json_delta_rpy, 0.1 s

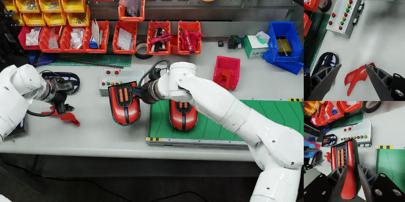R 553 59 153, 38 51 -77, 11 -85 -51, 24. L 583 335 109, 36 -20 -91, -91 -29 -29, 59. Camera -9 -12 965, 56 2 -83, -2 -100 -4

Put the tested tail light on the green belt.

{"right": {"position": {"x": -1.0, "y": -14.8, "z": 2.8}, "rotation": {"roll": -0.8, "pitch": -0.9, "yaw": 0.8}, "grip": 0.16}, "left": {"position": {"x": 7.6, "y": 5.1, "z": -1.3}, "rotation": {"roll": 3.9, "pitch": -0.2, "yaw": -0.5}}}
